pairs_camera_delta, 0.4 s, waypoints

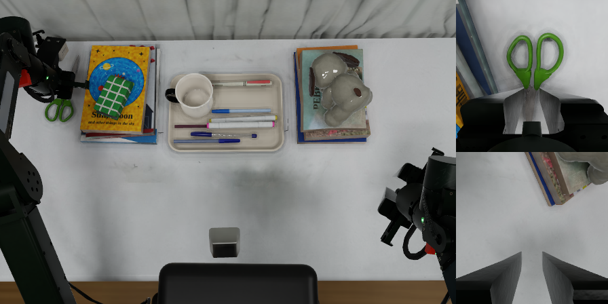R 297 58 710, 4 -20 98, 43 -88 -20, 22. L -374 -138 901, 4 10 99, -99 -13 5, 20. Camera 843, -1 -26 -97

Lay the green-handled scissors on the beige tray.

R: position x=+0 y=+0 z=+0 rotation rx=+0.0 ry=+0.0 rz=-0.1 grip=+1 | L: position x=+28 y=+9 z=-69 rotation rx=-0.3 ry=+3.2 rz=+7.4 grip=-20
